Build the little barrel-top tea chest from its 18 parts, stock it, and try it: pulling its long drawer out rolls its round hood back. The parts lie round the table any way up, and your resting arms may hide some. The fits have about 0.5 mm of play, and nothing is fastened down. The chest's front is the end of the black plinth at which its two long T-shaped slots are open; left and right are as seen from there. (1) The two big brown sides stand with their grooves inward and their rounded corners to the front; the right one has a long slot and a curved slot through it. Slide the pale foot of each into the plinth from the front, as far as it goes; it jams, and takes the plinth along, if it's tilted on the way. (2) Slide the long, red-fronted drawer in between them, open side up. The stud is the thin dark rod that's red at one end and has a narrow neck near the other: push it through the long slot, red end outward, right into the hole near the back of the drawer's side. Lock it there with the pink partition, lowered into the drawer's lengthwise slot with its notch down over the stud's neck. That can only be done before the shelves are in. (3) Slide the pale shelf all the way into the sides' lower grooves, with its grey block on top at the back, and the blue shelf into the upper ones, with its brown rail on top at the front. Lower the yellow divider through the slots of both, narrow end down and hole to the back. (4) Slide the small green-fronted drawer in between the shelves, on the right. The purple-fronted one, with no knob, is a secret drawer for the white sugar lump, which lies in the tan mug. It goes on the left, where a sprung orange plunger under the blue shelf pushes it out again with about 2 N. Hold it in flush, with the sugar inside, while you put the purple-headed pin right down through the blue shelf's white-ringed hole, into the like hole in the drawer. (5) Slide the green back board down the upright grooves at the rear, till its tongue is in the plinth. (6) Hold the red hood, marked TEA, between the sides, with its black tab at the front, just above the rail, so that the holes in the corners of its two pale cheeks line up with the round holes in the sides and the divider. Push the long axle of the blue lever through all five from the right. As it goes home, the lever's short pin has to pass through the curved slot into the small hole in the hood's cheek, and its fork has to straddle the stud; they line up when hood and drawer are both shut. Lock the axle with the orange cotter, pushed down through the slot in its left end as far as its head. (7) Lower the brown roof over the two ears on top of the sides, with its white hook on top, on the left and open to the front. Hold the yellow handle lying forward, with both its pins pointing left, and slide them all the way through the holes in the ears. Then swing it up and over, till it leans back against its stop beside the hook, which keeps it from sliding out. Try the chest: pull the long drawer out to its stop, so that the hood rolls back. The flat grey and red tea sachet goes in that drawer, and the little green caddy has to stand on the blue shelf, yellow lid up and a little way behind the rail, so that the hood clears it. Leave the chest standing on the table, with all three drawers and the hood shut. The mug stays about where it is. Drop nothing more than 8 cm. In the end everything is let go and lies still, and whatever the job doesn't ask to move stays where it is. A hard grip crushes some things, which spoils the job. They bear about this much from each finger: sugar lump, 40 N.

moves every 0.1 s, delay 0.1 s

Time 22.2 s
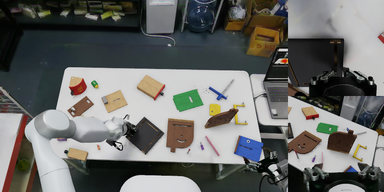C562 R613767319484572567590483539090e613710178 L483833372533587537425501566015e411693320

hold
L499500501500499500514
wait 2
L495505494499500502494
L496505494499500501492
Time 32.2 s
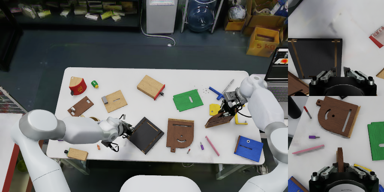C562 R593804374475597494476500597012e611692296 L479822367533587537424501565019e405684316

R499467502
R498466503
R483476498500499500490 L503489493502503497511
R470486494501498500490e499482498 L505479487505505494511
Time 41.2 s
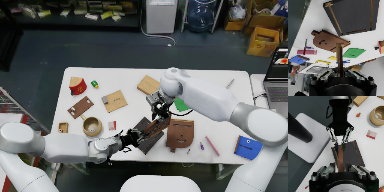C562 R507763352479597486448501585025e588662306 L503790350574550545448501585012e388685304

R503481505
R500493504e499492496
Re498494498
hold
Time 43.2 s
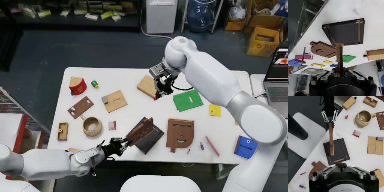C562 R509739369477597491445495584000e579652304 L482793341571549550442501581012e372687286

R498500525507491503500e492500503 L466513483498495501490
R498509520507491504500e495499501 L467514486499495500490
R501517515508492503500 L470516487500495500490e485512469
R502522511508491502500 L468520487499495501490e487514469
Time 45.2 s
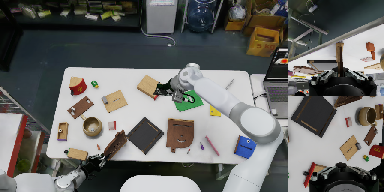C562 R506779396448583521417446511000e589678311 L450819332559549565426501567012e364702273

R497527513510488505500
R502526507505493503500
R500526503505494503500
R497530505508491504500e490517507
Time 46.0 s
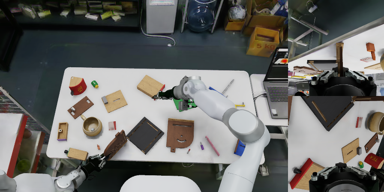C562 R504800401435572524424439479000e586694315 L450819332559549565426501567012e364702272

R500527492502497501500
R501526488501498500500
R499528485e497509501
R500536477e496512501
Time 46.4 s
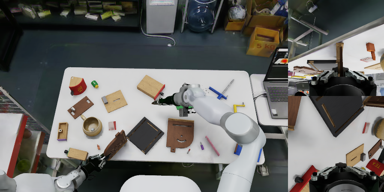C562 R504810397433571524425439473000e585700315 L450819332559549565426501567012e364702272

R500526482
R499524484500499501500
R498526484
R500531480
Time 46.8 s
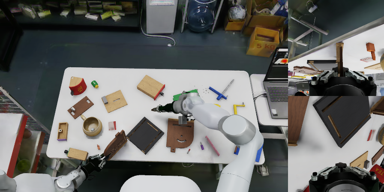C562 R503821391433570524426439472000e584704316 L450819332559549565426501567012e364702272

R501525483499499500500e494509501
R501514490e493502503
R497511496
R492509500
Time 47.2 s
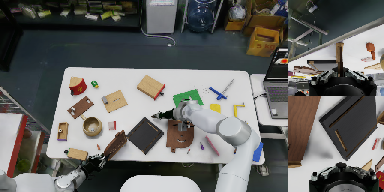C562 R503829387432570523426438472000e582708316 L450819332559549565426501567012e364702272

R493506499
R494506498
R494506500
R492507499
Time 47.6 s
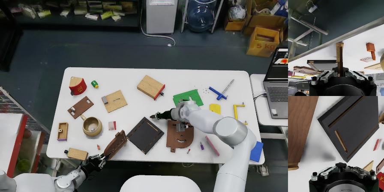C562 R500831386432570523427438472000e580709317 L450819332559549565426501567012e364702272

R496504500e492500503
R496503500e492499503
R497505500
R495505500
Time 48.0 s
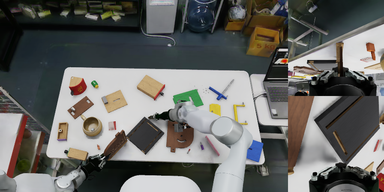C562 R498832387432570523427438472000e577710318 L450819332559549565426501567012e364702272

R495506499
R497505498
R499502499
hold
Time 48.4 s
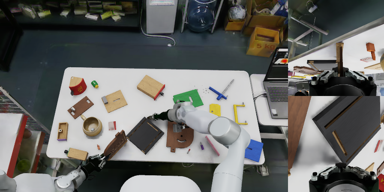C562 R497834386432570523427438472000e576711318 L450819332559549565426501567012e364702272

hold
L501499499
L502499498499500501490
L504499500
L504498503
L504499504
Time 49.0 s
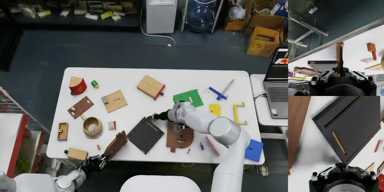C562 R497834386432570523427438472000e576711318 L451819331558550564426501567012e364702272

L504498505
L505498505
L505499505
L505498505
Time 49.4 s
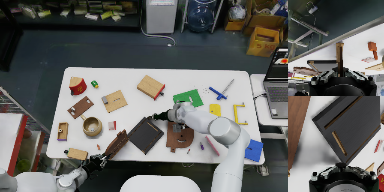C562 R497834386432570523427438472000e576711318 L452819332558550564426500567012e364702274

L504499505
L503500505
L504500505
L503500503
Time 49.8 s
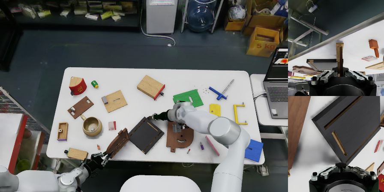C562 R497834386432570523427438472000e576711318 L454819334558550564426501567012e365702275

L502500501
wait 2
L500500500
L499499501
L501499504
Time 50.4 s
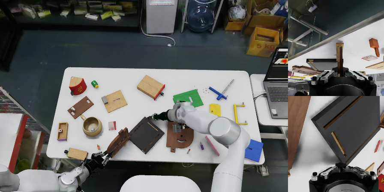C562 R497834386432570523427438472000e576711318 L454819335558550564426501567012e366703276

L504499506
L506499508
L506499508
L506500508
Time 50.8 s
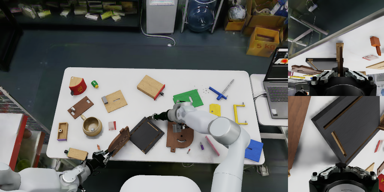C562 R497834386432570523427438472000e576711318 L456818337558550564426501567012e367703278

L506500508
L508500510
L509499511
L509499511
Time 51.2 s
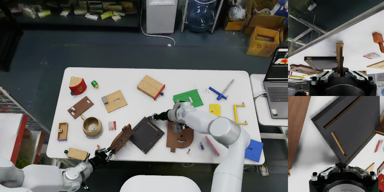C562 R497834386432570523427438472000e576711318 L459818341558550564426501567012e368703281

L507499509
L506499507
L505500507
L505500507
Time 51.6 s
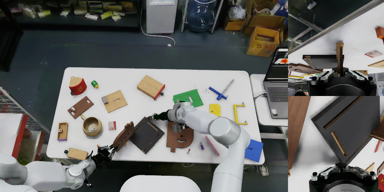C562 R497834386432570523427438472000e576711318 L462818343558550564426501567012e370704284

L505499507
L504499506
L503499504
L501500502
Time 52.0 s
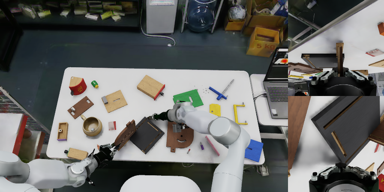C562 R497834386432570523427438472000e576711318 L463818345558550564426501567012e371704286

hold
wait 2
L506499507
L512500513
L515500517
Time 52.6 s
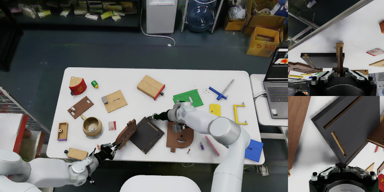C562 R497834386432570523427438472000e576711318 L466818348558550564426501567012e373705288

L515500517
L515500517
L514500517
L513500516
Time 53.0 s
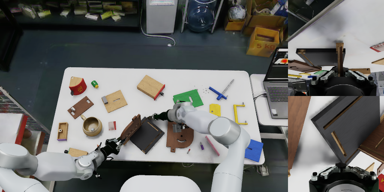C562 R497834386432570523427438472000e576711318 L472818354558550564426501567012e377706294

L512500514
L509500510
L507500508
L506500507
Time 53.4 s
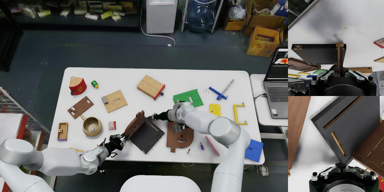C562 R497834386432570523427438472000e576711318 L476818359558550564426501567012e380707298

L506500507e508498509
L505500506e507497509
L503500504
L503500504
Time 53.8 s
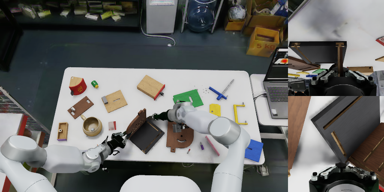C562 R497834386432570523427438472000e576711318 L478818361558550564426501567012e383707300

L504500505
L503500504
L501500502
hold
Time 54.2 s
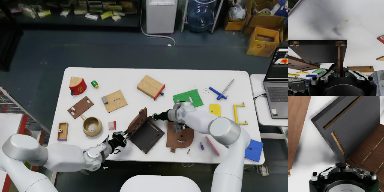C562 R497834386432570523426438472000e576711318 L479818362558550564426501567012e384707301

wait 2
R503500503 L500500501500500501514
R505500506 L500500501500500501509
R510496506 L501499501500500500507
R513492502
R516488501 L498499498
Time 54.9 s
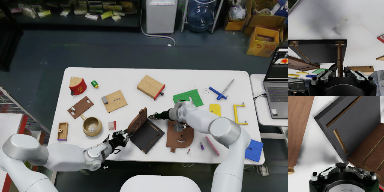C562 R500833387432570523427438472000e578711317 L479818363558550564426500567020e383707301

R515487501 L496498496
R514487500 L495497494
R515488500 L495497493
R510493500e502489501 L492494491
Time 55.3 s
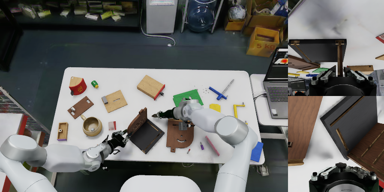C562 R505828387432570523427438472000e581706317 L478817361558550564426500567020e382706299

R504498500e497493502 L490493489
L490494489
L494498493
R500498502 L495498494
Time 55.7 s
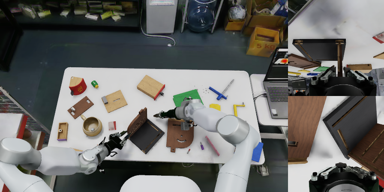C562 R507827387432570522427438472000e581704317 L475814358558550564426500567020e379704296

R500498502 L495497494
L494498494
L495498494
L495498493
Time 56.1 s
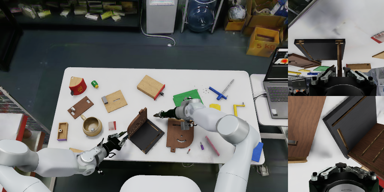C562 R506827387432570522427438472000e581704317 L473813356558550564426500567020e377702294

L495497493
L496499495
L498500498
L499501499
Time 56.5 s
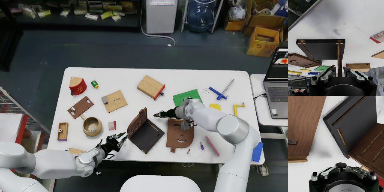C562 R507827387432570523427438472000e581704317 L472812355558550564426500567020e376702293

L499501499
L499501498
L499501498
L499501499
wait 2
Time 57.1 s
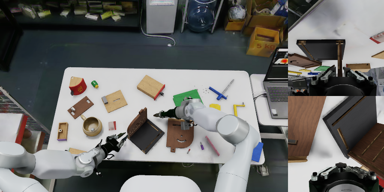C562 R507827387432570523427438472000e581703317 L472812355558550564426500567020e376701293

R508493492502493495540
R516486484504486491540
R519481483504484490540
R521483481503485489540
R520484481504485489533
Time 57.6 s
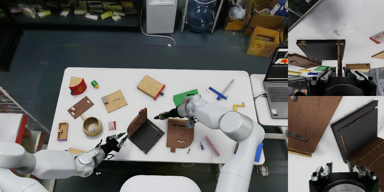C562 R514821380440579513426451453052e581692317 L472812355558550564426500567020e376701293

R518485481504484489521
R518488480503484489508
R518489480503484489500
R519492480504484489500
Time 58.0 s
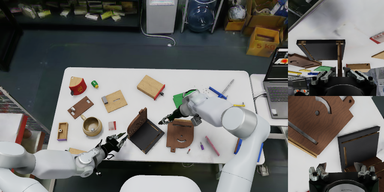C562 R522816372451587504433466434073e580680316 L472812355558550564426500567020e376701293

R518494480504484490500
R519497479503484490500e498482496
R519499480503484489500e498484495
R518501481504485489500
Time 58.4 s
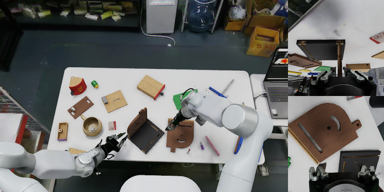C562 R528815365464593499444478420073e577672315 L472812355558550564426500567020e376701293

R518502480504484489500
R518505479503484490500
R519507480503484490500e497492498
R518509481503486490500e501496498
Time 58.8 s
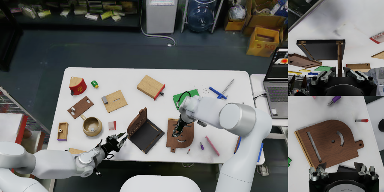C562 R538816357482598498465492407073e574666314 L472812355558550564426500567020e376701293

R512508483503488492500
R508506486502490494500
R505503492501495497500
R505503494501496497500e510504499
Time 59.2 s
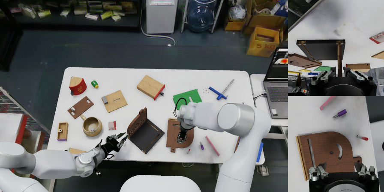C562 R542819352490600499476497403073e573665314 L472812355558550564426500567020e376701293

R506504494501494496500e512505499
R501505492501495498500
R502504493501496498500
R504504493500496498500
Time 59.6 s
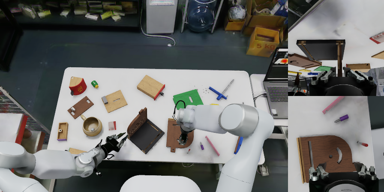C562 R544820350495600500483499402073e575666313 L472812355558550564426500567020e376701293

R505504494501496497500e506504499
R505504494501496497500e509505499
R499503494
R498502497
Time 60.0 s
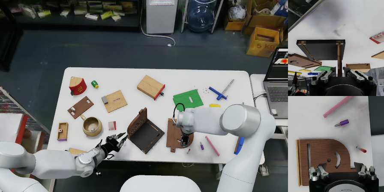C562 R546821348499600501488501401073e576667313 L472812355558550564426500567020e376701293

R498501499
R499501499
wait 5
R499510499
R499518499501499500500
R500519499
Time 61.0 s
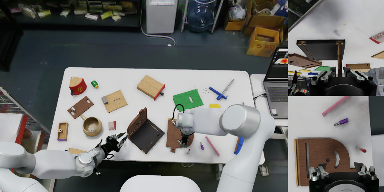C562 R546825348499600502489501401073e577670314 L472812355558550564426500567020e376701293

R500515500e506515503
R500511501e508513501
R499508500
R499507501
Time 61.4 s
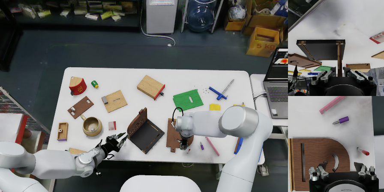C562 R546830347499600501489501401073e578675315 L472812355558550564426500567020e376701293

R500504502
R500504502
R500506502e506507500
R499504501e507507499
